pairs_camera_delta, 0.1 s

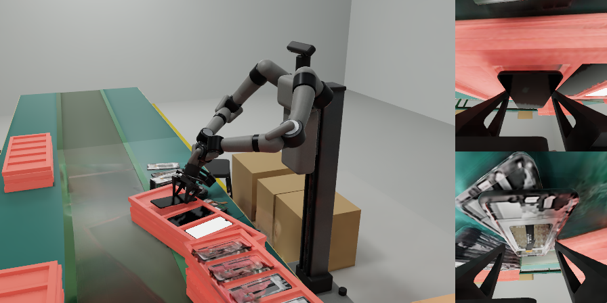R -188 162 1942, -42 87 26, 13 34 -93, 88. L -177 174 1685, -39 92 -1, 63 26 -73, 76. Camera 860, 0 -94 -34

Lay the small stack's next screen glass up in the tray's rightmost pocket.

R: position x=+0 y=+0 z=-1 rotation rx=-0.1 ry=+0.0 rz=+0.0 grip=+1 | L: position x=+0 y=+0 z=+0 rotation rx=+0.0 ry=-0.2 rz=+0.0 grip=-16
